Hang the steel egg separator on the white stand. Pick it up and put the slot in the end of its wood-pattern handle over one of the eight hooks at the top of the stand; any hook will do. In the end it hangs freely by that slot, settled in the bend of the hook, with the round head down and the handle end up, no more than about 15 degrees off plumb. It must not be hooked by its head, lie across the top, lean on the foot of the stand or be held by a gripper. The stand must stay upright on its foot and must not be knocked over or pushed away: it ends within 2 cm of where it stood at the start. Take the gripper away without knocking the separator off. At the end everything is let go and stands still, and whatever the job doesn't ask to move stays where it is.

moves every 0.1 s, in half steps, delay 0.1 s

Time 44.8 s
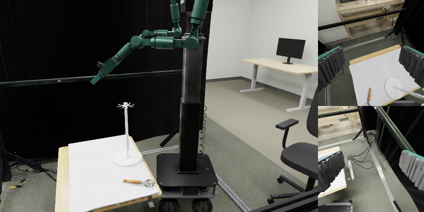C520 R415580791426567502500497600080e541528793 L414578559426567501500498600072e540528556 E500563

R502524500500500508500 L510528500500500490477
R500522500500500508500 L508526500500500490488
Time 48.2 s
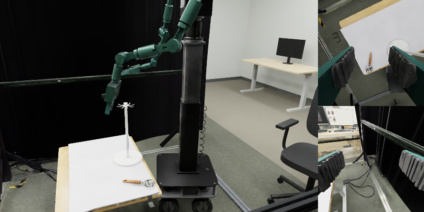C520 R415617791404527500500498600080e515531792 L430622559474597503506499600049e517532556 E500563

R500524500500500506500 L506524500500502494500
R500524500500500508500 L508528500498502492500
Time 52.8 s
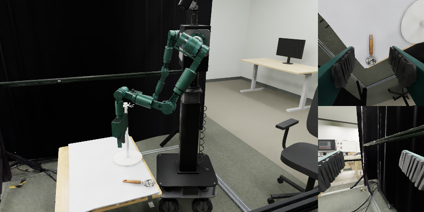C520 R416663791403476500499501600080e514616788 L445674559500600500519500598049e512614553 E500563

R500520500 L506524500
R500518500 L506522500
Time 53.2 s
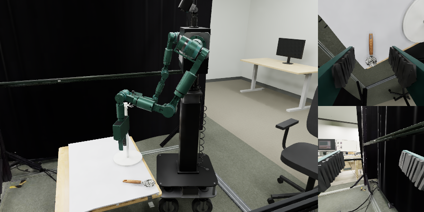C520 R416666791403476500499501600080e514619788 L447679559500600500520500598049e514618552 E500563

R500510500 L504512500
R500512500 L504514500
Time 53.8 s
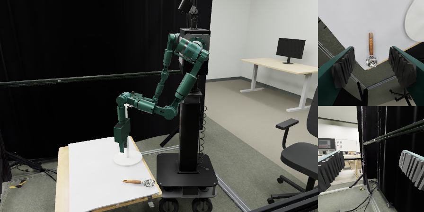C520 R416669791403475500500500600080e513622788 L448682559500600500521500598049e515621552 E500563

R500508500 L502510500
R500510500 L502510500
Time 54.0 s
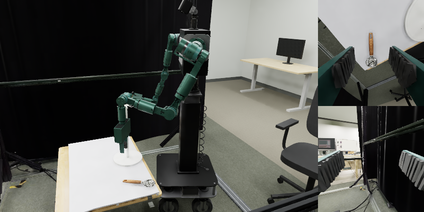C520 R416669791403475500500500600080e513622788 L448683559500600500521500598049e515621552 E500563

R500512498 L504512500
R500508500 L504510500
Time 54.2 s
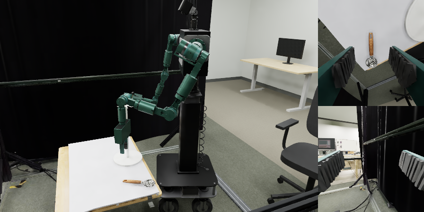C520 R415670791403475500500500600080e513623788 L448684559500600500521500598049e515622552 E500563

R500510500 L502510500500502500500
R500508500 L502508500
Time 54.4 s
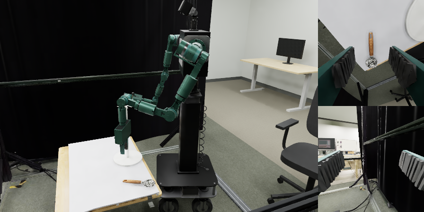C520 R415671791403475500500500600080e513624788 L449684559500600500521500598049e516623552 E500563

R500508500 L502510500
R500510500 L504512500
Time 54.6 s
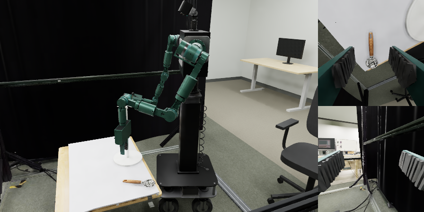C520 R415671791403475500500500600080e513625787 L449685558500600500522500598049e516624552 E500563

R500508500 L504508500
R500506498 L502504500
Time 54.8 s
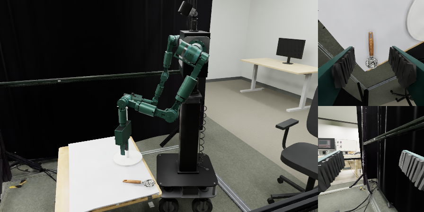C520 R415672791403475500500500600080e513625787 L449686558500600500522500598049e516625552 E500563

hold
hold
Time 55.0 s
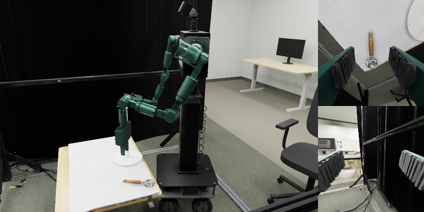C520 R415672791403475500500500600080e513626787 L449686558500600500522500598049e516625551 E500563

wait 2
L500514500e500502500
L500542502e506504502
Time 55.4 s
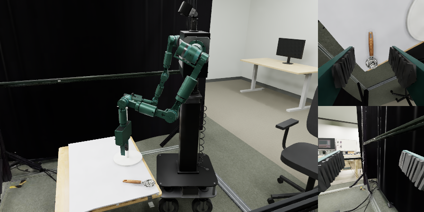C520 R415672791403475500500500600080e513626787 L449687559500600500522500598049e517625551 E500563

L504576502500498500500e512506506
L510604500502496500500e518508508
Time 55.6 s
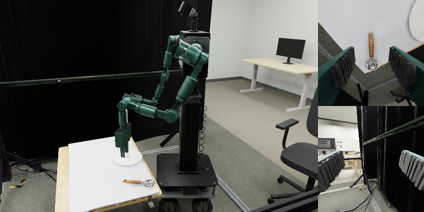C520 R415672791403475500500500600080e513626787 L449692558499600500522500598049e518625552 E500563

L522620498502496498500e522508508
L532622494500496498500e522508508
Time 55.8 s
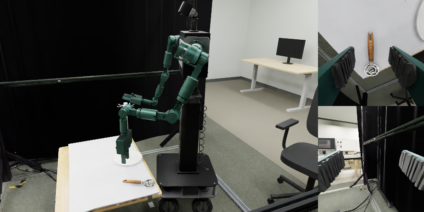C520 R415672791403475500500500600080e513626787 L450704558500600500520500598049e520626552 E500563

L538610494e522508508
L536588494498498500500e520508506
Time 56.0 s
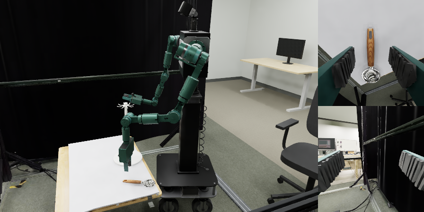C520 R415672791403475500500500600080e513626787 L454716557500600500519500598049e522627553 E500563

L524554496e512504504
L510520498e506502502
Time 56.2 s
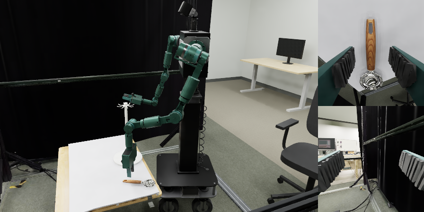C520 R415672791403475500500500600080e513626787 L457724557500600500518500598049e523627554 E500563

L502504500
hold
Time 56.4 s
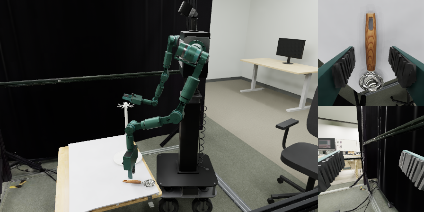C520 R415672791403475500500500600080e513626787 L458726556501600499518501598049e524627554 E500563

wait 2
L500510498
L500518498
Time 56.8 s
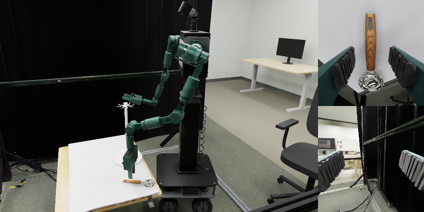C520 R415672791403475500500500600080e513626787 L458726557500600499518501598049e524627554 E500563

L500520500
L500518500
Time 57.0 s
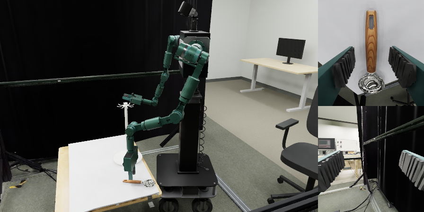C520 R415672791403475500500500600080e513626787 L459728556501600499518501598049e523627554 E500563

L498514500
L498514500
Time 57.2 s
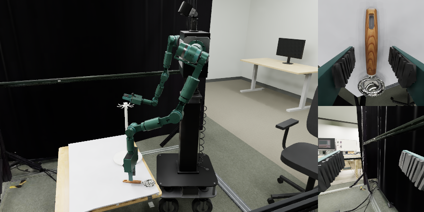C520 R415672791403475500500500600080e513626787 L459730556501600499518501598049e523627554 E500563

L498512500
L500510500
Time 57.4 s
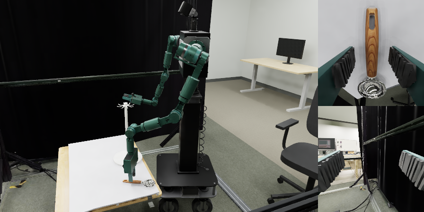C520 R415672791403475500500500600080e513626787 L459731556501600499518501598049e522627555 E500563

L500510500
L500510500
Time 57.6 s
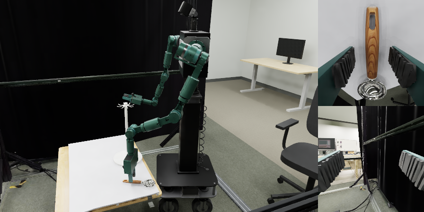C520 R415672791403475500500500600080e513626787 L459732556501600499518501598049e522627555 E500563

L498510500
L498508500
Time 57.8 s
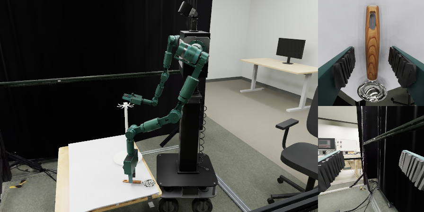C520 R415672791403475500500500600080e513626787 L459733556501600499518501598049e521627555 E500563

L498508502
L500510502
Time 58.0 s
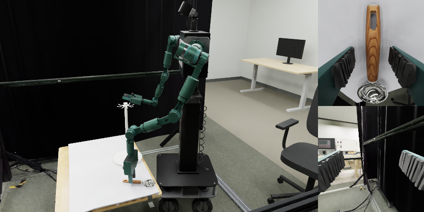C520 R415672791403475500500500600080e513626787 L459734556501600499518501598049e521627555 E500563

L500510500
L500510500
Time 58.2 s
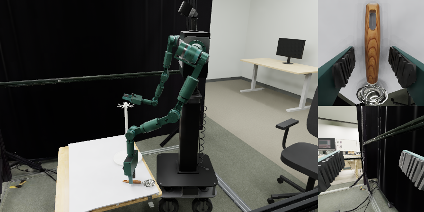C520 R415672791403475500500500600080e513626787 L459735556501600499518501598049e520627555 E500563

L498510500
L498510500
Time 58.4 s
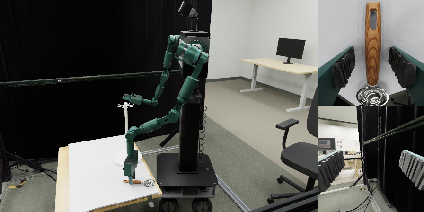C520 R415672791403475500500500600080e513626787 L459735556501600499518501598049e520627556 E500563

L498508502
L500504502
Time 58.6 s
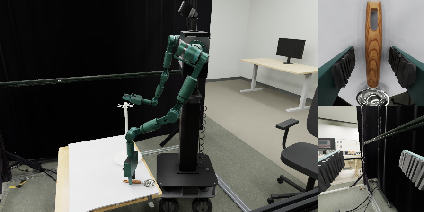C520 R415672791403475500500500600080e513626787 L459736555501600499518501598049e519626556 E500563

hold
hold
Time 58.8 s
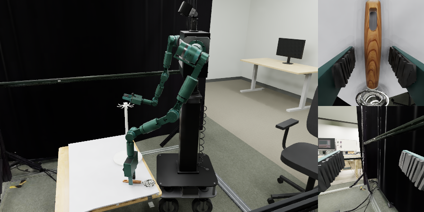C520 R415672791403475500500500600080e513626787 L459737556501600499518501598049e519626556 E500563

hold
L500502500500498500460
L500502500500498500460
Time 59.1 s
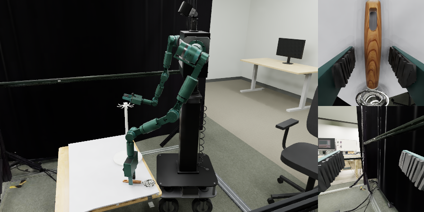C520 R415672791403475500500500600080e513626787 L459737556501600499518501598044e519626556 E500563

L500502500500500500461
L500500500502500502472
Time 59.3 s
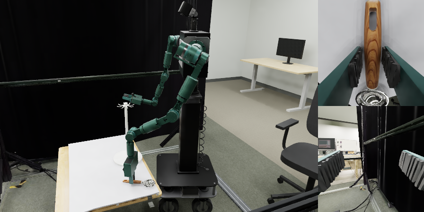C520 R415672791403475500500500600080e513626787 L459737556501600499518501598026e519626556 E500563

L500500500500500500476
L498502500500500500476
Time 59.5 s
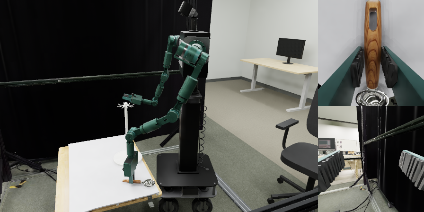C520 R415672791403475500500500600080e513626787 L458736556500600500518500598025e519627556 E500563

L500502500500500500476
hold
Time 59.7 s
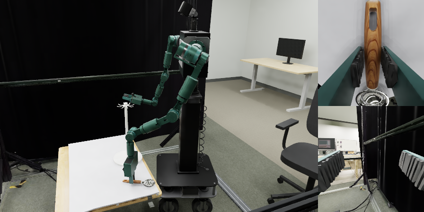C520 R415672791403475500500500600080e513626787 L458737556500600500518500598025e519627556 E500563

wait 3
L508460512
L518418526500502500490
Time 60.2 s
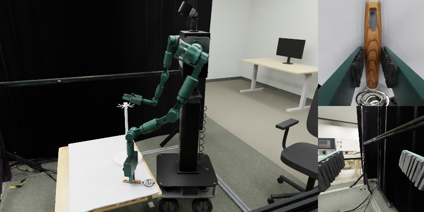C520 R415672791403475500500500600080e513626787 L458735557500600500518500598025e521627556 E500563

L524422532502504514490
L530438534506506526490
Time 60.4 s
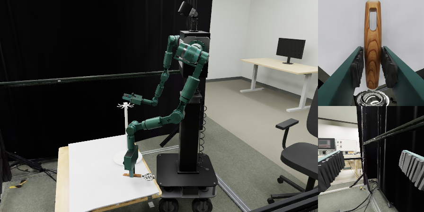C520 R415672791403475500500500600080e513626787 L459723561495600500519501598025e530629555 E500563

L532446536508506530490
L530448538508504532490
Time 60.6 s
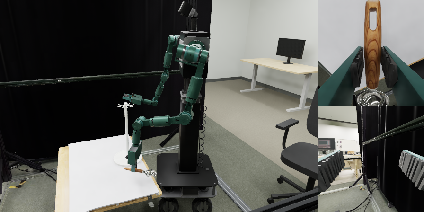C520 R415672791403475500500500600080e513626787 L462719564487599503521500598025e539629554 E500563

L528446540508504532490
L528446540508506532490
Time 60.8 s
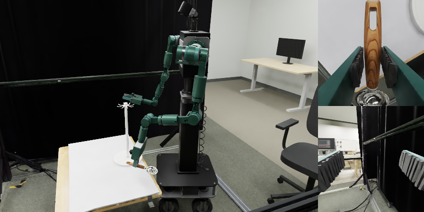C520 R415672791403475500500500600080e513626787 L464713568475597506523500597025e551629553 E500563

L528446542508506534490
L528448542508504532490
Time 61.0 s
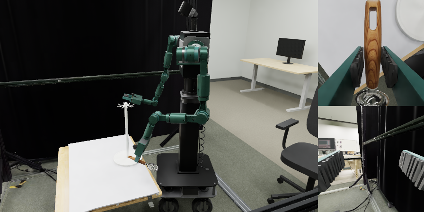C520 R415672791403475500500500600080e513626787 L467705574460591510526501597025e565626554 E500563

L526446544510504532490
L526444544510504532490
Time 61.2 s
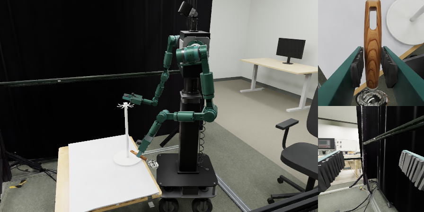C520 R415672791403475500500500600080e513626787 L468701577452587513527501596025e573624555 E500563

L526446544510506532490
L524446546510506534490
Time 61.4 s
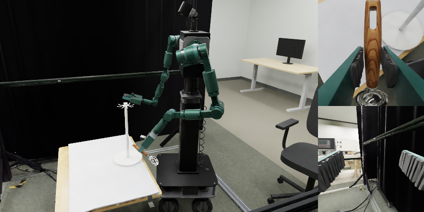C520 R415672791403475500500500600080e513626787 L471694582442579517529500596025e583620557 E500563

L522444546510504534490
L520444548512504532490e560462516
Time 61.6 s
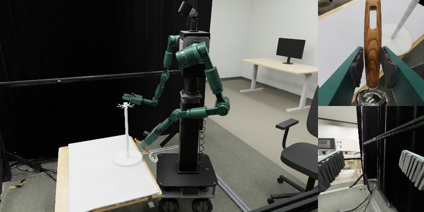C520 R415672791403475500500500600080e513626787 L473687589430568522531501595025e592615560 E500563

L516444548512506532490e548466516
L516444548510506532490
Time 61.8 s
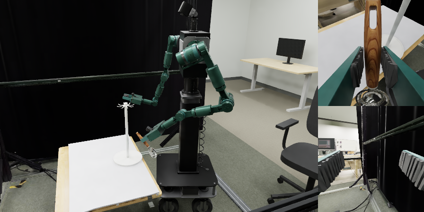C520 R415672791403475500500500600080e513626787 L474681593424560526532501595025e597612562 E500563

L512444550512504532490
L508444552514504532490
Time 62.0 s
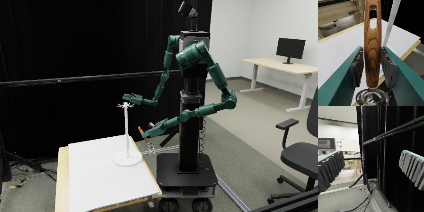C520 R415672791403475500500500600080e513626787 L475673599417546531535501594025e601608566 E500563

L500442550514504532490
L496442550512506532490
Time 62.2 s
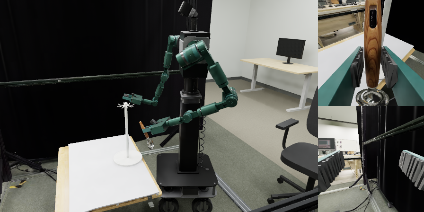C520 R415672791403475500500500600080e513626787 L475669603413537533536500593025e602607568 E500563

L486442546512506532490
L478442544514504532490
